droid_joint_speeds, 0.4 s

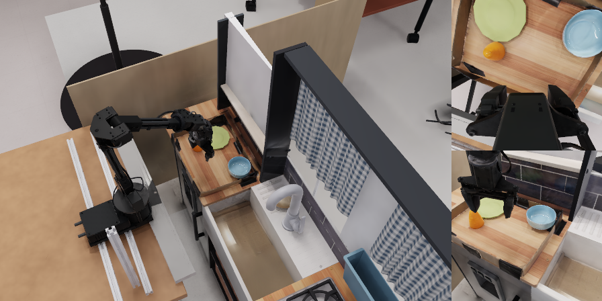R joints 9 -4 37 12 53 -16, 245 64 98, 6 13 -99, 32 -94 -11, 56. Camera -39 -681 1175, 26 53 -80, 90 -44 0

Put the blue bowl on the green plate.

[-0.03, 0.39, -0.37, -0.28, 0.01, -0.12, 0.30]
